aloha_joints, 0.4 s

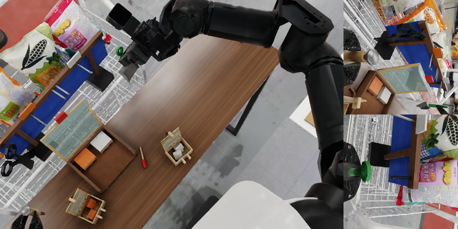R joints 104 -130 -109 -81 -102 55 -32, 632 -272 198, 56 8 -82, 21 -98 4, 14. L joints -59 77 -94 -101 68 -11 -14, 502 234 161, 62 -65 -44, -73 -69 -1, 18. Camera 169 43 1054, 24 -29 -93, -76 -65 0
[-1.032, 1.337, -1.646, -1.761, 1.183, -0.184, -0.241, 0.18, 1.820, -2.268, -1.904, -1.418, -1.776, 0.953, -0.550, 0.14]

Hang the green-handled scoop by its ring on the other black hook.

[-1.032, 1.337, -1.646, -1.761, 1.183, -0.184, -0.241, 0.00, 1.800, -2.332, -1.914, -1.281, -1.877, 0.972, -0.622, 0.00]
